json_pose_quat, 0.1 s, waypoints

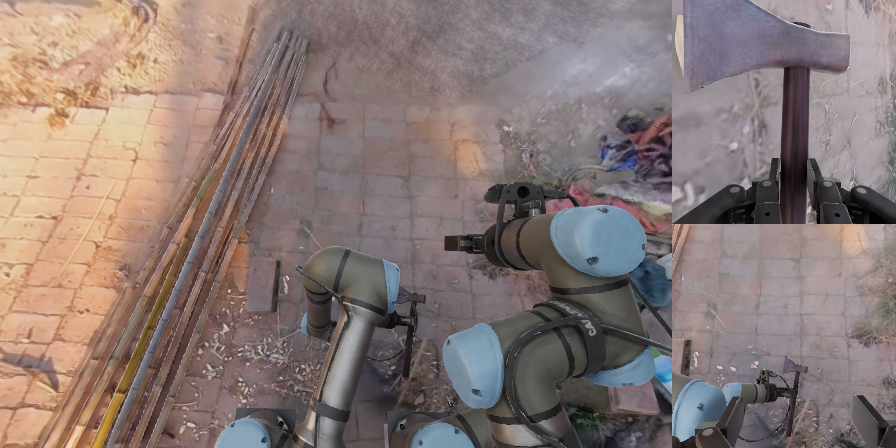R 367 -259 782, 46 1 -89, -2 -100 -2, 87. L 383 -266 87, 4 -75 -66, -19 -66 73, 25. Camera 66 9 1353, 52 2 -86, 2 -100 -1
{"right": {"position": [0.367, -0.259, 0.782], "rotation": [0.008, -0.972, 0.010, -0.236], "gripper": 0.087}, "left": {"position": [0.383, -0.266, 0.087], "rotation": [0.406, 0.908, -0.082, 0.056], "gripper": 0.025}}

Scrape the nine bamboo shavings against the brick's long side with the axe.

{"left": {"position": [0.371, -0.315, 0.078], "rotation": [0.408, 0.907, -0.098, 0.049], "gripper": 0.000}}
